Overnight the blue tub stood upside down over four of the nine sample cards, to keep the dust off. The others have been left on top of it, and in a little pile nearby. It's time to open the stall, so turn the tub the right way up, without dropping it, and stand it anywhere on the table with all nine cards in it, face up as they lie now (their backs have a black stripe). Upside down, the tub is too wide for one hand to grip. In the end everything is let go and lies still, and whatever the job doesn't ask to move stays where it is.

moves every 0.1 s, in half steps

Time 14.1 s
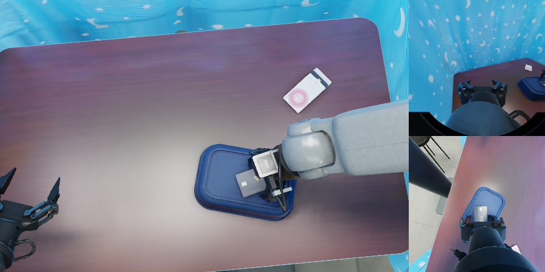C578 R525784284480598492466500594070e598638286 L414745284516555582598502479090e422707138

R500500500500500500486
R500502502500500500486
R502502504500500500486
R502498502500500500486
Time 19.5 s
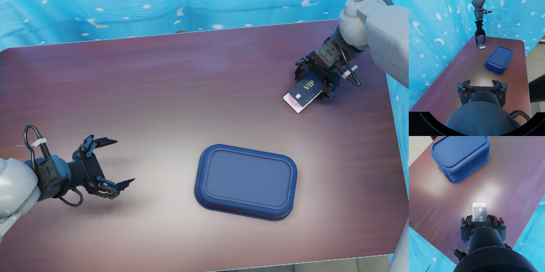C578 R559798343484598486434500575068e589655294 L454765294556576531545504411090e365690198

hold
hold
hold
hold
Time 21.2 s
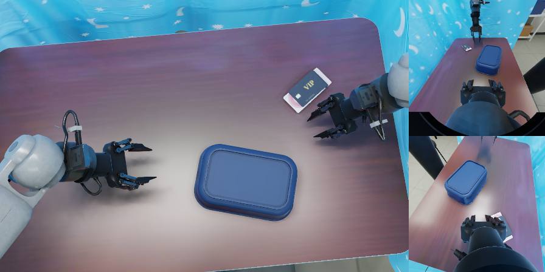C578 R559790314456589490466494594038e618648272 L469776293566574512516501401062e373707210

R506496444497522514486e559514432 L524522501498514498500
R506494442497522514486 L524522503500514498500
R502490440496526518486 L528526499500518498500
R506494444497522514486 L526522499498514498500
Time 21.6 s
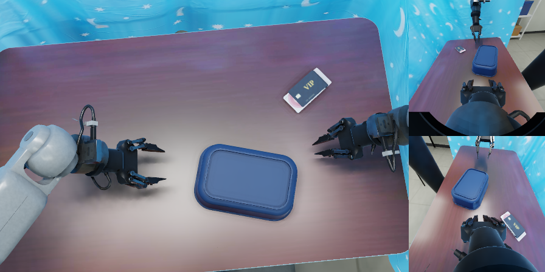C578 R560789302447584495482494598020e629651257 L474781293568573504505501400062e378713216

R504494444497524514487 L524522501498514498500
R500490440496526518489 L528526499498518498500
R504496444496522516494 L524522499498514498500
R501498448496522516500 L522522498500512500500
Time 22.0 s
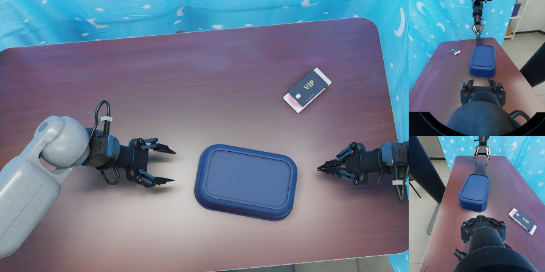C578 R561788291438579502497496600004e637656239 L479785293569572496495500400062e382717222

R495496449496524516500 L524524499500512500500
R495500447497524514500e523568358 L528522497498512498500
R493496473499516510500 L514516499498506500500
R485502490501512508500 L510512499500504500500
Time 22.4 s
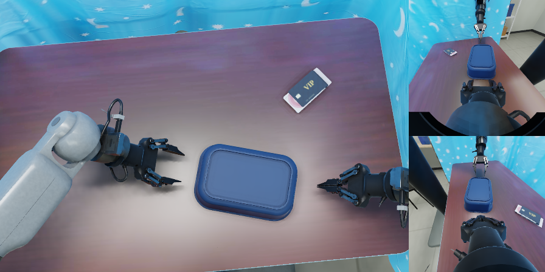C578 R560789282433574508510498599004e640664221 L483789293570571492488500401062e385720225

R482510496501508506500 L512512497500506500500
R481516486497506506500 L515512495500506500500
R488516483 L512510497
R492516483496502500500e494484538 L510508497500504500500
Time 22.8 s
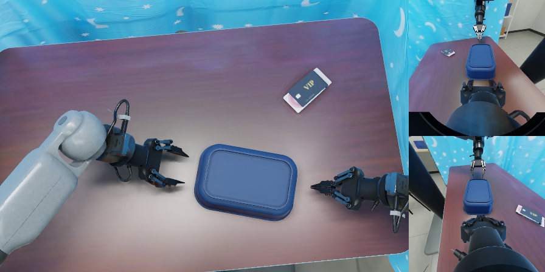C578 R557791281431572511515499599004e640660228 L486791292569571490485500401062e387721227

R491510489 L508508499
R491508489498502502500 L506506499
R491508493500502502500 L506506499500502500500
R491508491500502502500 L508506499
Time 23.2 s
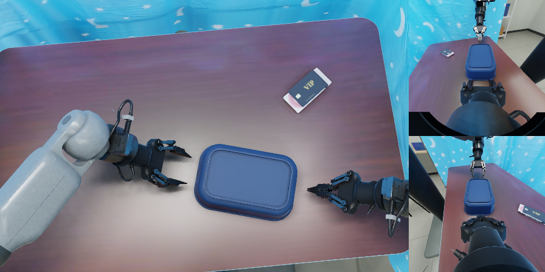C578 R555792280431571512517500599004e639659232 L487792292569571489484500401062e388722227

R491506491498502502500 L506506499500504500500
R494504495 L504504498
hold
hold
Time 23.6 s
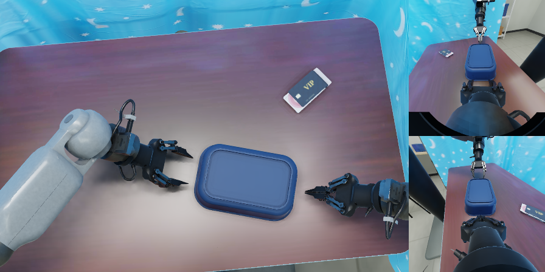C578 R554793279430571512518501598004e638659235 L487792292569571488482500402062e389722228

hold
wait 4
R487500505 L510500501
R475500507 L518500502
R470500503500500500500 L522500502
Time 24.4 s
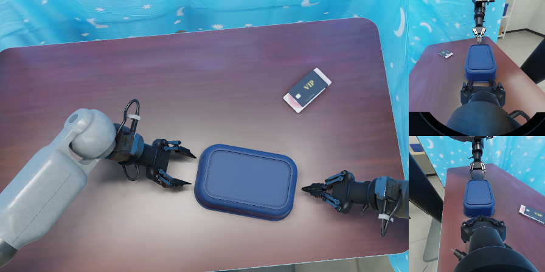C578 R551793281430570513519500598004e637658238 L490792292569571487482500402062e390723229

R482500496 L512500501
R486500495 L510500501
R486500499 L512500499
R484500500 L514498497
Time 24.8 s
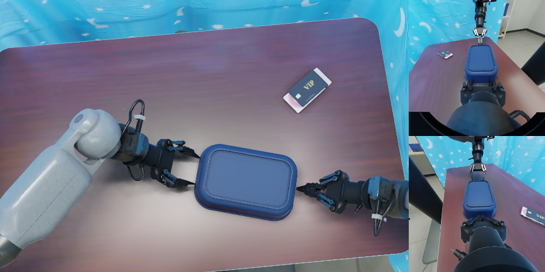C578 R549793281430571513519500598004e636658241 L492793292569571487482500402062e391724229

R484500498 L514498497
R484500498 L514498497
R482496500 L519496496
R478492500 L523496494
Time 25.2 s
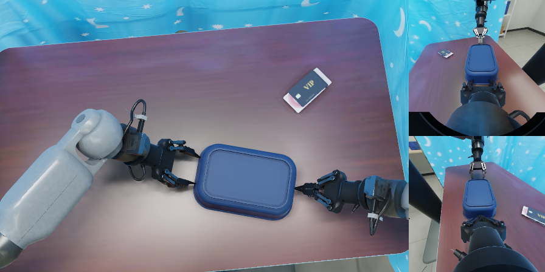C578 R548794281432572513520500598002e636658244 L492793292568572488483500401062e392724230

R480490500 L523494494
R480488498 L523492492
R480488498 L523492492
R480488498 L523492492
R480488498 L523492492
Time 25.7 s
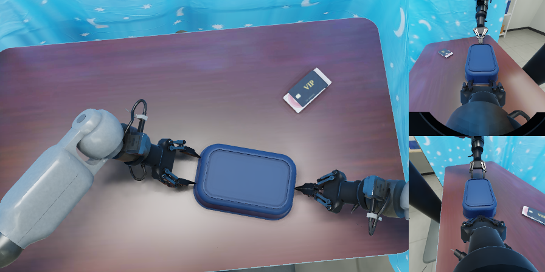C578 R548795281432572514520500598002e636658243 L492794292568573488483500401062e392724230

R480486498 L523492492
R480486498 L523492492
R480486498 L523492492
R474466499503496510500 L532476485499506490500
R470446501505496515500 L538460480497510486500
R470428503505498513500 L538438482497508488500
R469414507505500511500 L534424483499504490500
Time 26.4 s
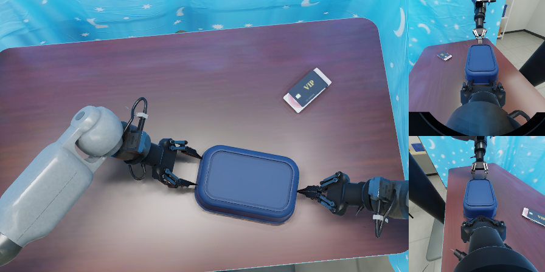C578 R549790278431572510516502599002e638659233 L493788290569571485480498402062e391723230

R466428515507502511500 L532440487501504490500
R461448526508506515500 L527468493501504492500
R465466512505500511500e500500500 L530480487499504492500
R467470507503498510500 L530484483499504492500
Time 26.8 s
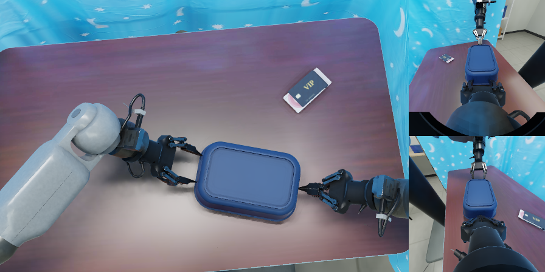C578 R549786280431571513519501598002e640666217 L493785292569571486481500402062e390722231

R467470505503498510500 L532484481499504492500
R468472503503498510500 L532482481499504492500
R468472503503498508500 L532482479499504492500
R470472503503498508500 L534482479499506492500
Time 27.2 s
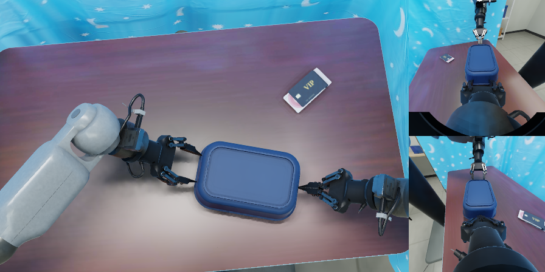C578 R549785281430571513519501598002e640665218 L493785292569571487481500402062e390722231

R470472501503498508500 L534482481499506492500
R468474501503496508500 L532482481499506492500
R468474501503496508500 L532484479499506492500
R470474501503498508500 L534484479499506490500
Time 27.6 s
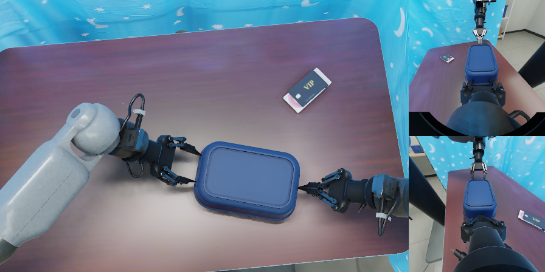C578 R549785280431571513519500598002e640665218 L492785292569571487481500402062e390722231

R470474503503498510500 L534482481499504490500
R470474503503498508500 L534482479497504492500
R470472503503498508500e500502498 L534482479497504492500
R470472503503498508500 L534482481499506492500
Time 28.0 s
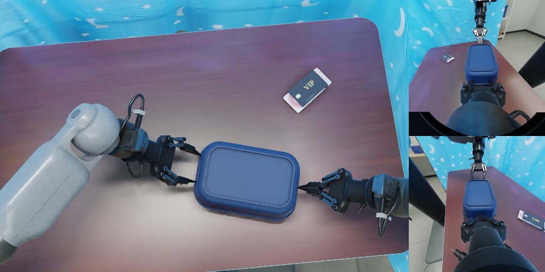C578 R549785281430571513519500598002e640666218 L492785292569571487482499402062e390722230

R470474501503498508500 L534480481499506490500
R470474501503498508500 L534482479499506490500
R470474501503498508500 L534482479499506492500
R470474501503496508500 L534482479497504492500
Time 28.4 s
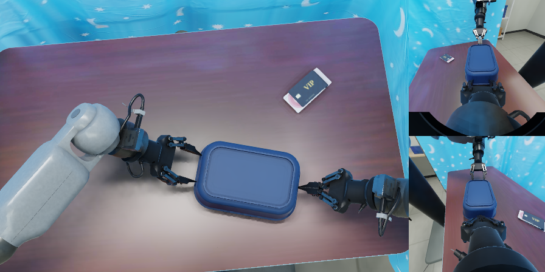C578 R549785281430570513519500598002e640666218 L492785292569571487481500402062e390722230

R470474501503496508500 L534482479497504492500
R470476501503498508500 L534482479499506492500
R470476501503498508500 L534482479499506490500
R470474501503498508500 L534482479499506490500
